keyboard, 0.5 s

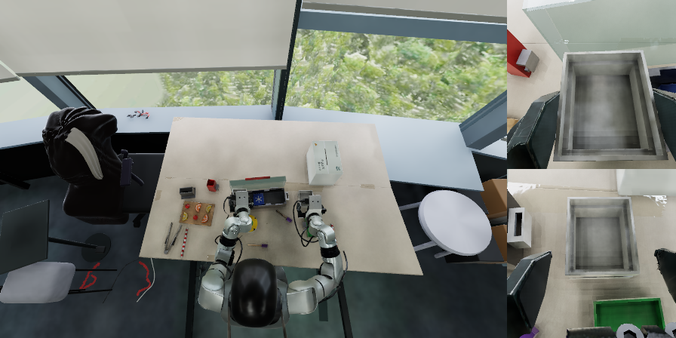R 236 975 287, -1 66 75, 100 0 1, 81. L -69 960 312, -14 59 80, 99 13 8, 65. Camera 1050, -1 90 43, 100 1 0

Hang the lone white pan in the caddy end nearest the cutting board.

L> d5 f10 w3 x10
